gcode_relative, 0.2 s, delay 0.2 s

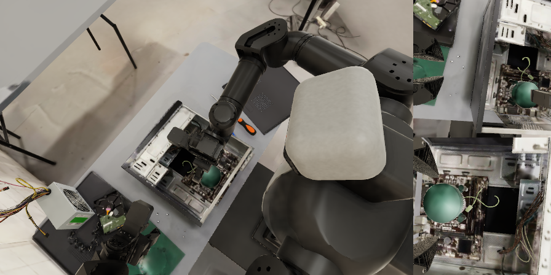R 292 43 147, 1 0 -100, 10 -100 0, 92. L 315 316 222, 5 -30 -95, -99 -13 0, 23. Camera 179 203 985, 20 -29 -93, -82 -57 0

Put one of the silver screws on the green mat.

T1 G91 G1 X7.4 Y-7.2 Z43.7 A0.1 B-1.6 C4.3 S92.4
T2 G91 G1 X0.0 Y0.0 Z0.0 A0.0 B0.0 C0.0 S22.1
